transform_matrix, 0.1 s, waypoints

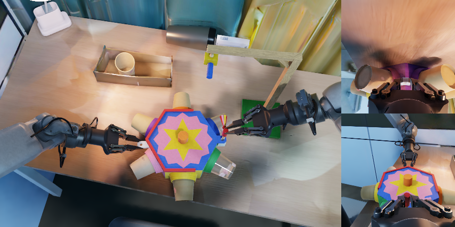R 502 -109 174, -23 83 -51, 96 27 1, 14. L 454 146 52, 15 -85 -50, 98 18 0, 22. Camera 120 -13 1089, 40 7 -91, 18 -98 0
right matrix: -0.148 0.963 -0.227 0.502 0.489 0.271 0.829 -0.109 0.860 0.012 -0.510 0.174; gripper: 0.014
left matrix: -0.094 0.983 0.155 0.454 0.492 0.181 -0.852 0.146 -0.866 -0.004 -0.501 0.052; gripper: 0.022

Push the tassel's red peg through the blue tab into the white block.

right matrix: -0.130 0.965 -0.229 0.503 0.474 0.263 0.841 -0.105 0.871 0.001 -0.491 0.173; gripper: 0.000
left matrix: -0.087 0.984 0.155 0.454 0.498 0.178 -0.849 0.146 -0.863 0.003 -0.505 0.052; gripper: 0.000
